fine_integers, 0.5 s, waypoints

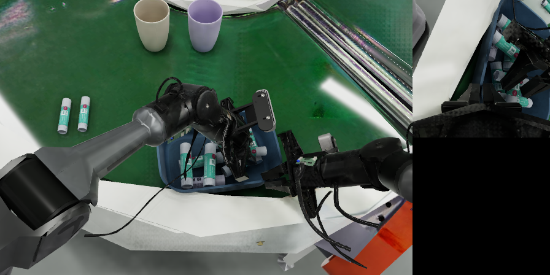R 266 -167 71, 20 63 -75, 81 33 49, 4. L 329 -128 68, 5 -54 -84, 99 10 -1, 29. Camera 3 2 730, 47 -7 -88, -3 -100 6
26576,-16688,7071,-13998,-24275,-10328,368,32907,-12799,6795,17863,19820,-5352,2925

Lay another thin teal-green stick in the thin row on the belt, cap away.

26593,-16673,7086,-14042,-24385,-10231,64,32773,-12723,6441,17860,19886,-5354,2994
